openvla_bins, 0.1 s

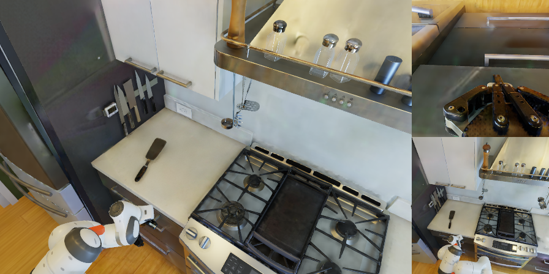R -274 453 1385, 28 45 85, -80 -38 47, 0. Camera 1164, 0 -71 -70

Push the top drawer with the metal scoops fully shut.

128 128 128 128 128 128 0
